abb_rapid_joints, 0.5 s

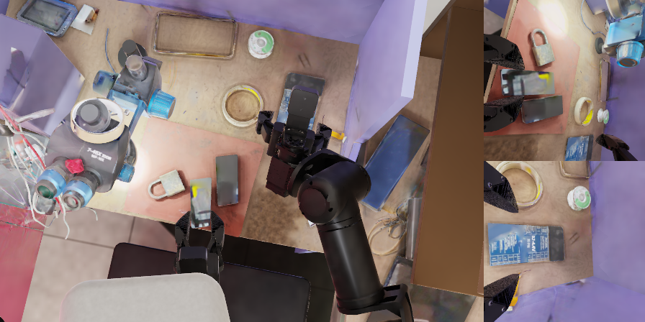R joints -18 -19 25 -102 -70 54 -60, 505 -136 66, 57 -4 -82, -6 -100 1, 92. L joints 25 9 -49 -108 15 8 63, 268 21 38, 80 17 -57, 21 -98 0, 40. Camera 197 -81 1254, 16 3 -99, 19 -98 0
T_ROB_R: MoveAbsJ [-17.5,-18.7,25.2,-101.7,-70.1,54.1,-60.3], vmax, fine, tool0;
T_ROB_R: g_MoveTo 91.9;
T_ROB_L: MoveAbsJ [25.2,8.9,-48.8,-107.8,14.8,7.8,62.6], vmax, fine, tool0;
T_ROB_L: g_MoveTo 40.4;

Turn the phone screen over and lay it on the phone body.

T_ROB_R: g_MoveTo 92.4;
T_ROB_L: MoveAbsJ [14.6,4.2,-51.2,-100.4,19.8,9.7,65.8], vmax, fine, tool0;
T_ROB_L: g_MoveTo 0.0;
